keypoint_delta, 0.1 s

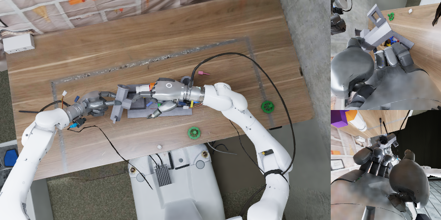R -80 1015 177, -71 60 -36, 64 34 -69, 66, tips -59 -121 241, -58 -203 240, -11 -127 172, 11 -127 167, 23 -134 139. L -181 1080 210, 95 18 -23, -6 88 46, 37, tips -74 141 220, -75 192 222, -32 148 127, -13 151 125, 2 166 111. Camera 1384, 0 99 16, 100 0 0

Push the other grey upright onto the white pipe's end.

R488525468497494512482495512t500500500 L493505500504470495502534532i500500500r500500500
